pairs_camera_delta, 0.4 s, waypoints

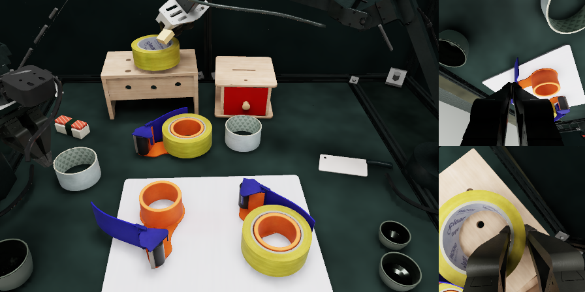R -123 -263 850, -56 39 73, 51 -53 68, 17. L -270 18 548, 37 84 40, 50 -54 68, 0. Camera 510, 2 -77 -63

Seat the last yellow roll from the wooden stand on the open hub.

R: position x=+25 y=+99 z=-135 rotation rx=-6.4 ry=-18.8 rz=-15.5 grip=-17 | L: position x=+0 y=+0 z=+0 rotation rx=+0.0 ry=-0.1 rz=+0.0
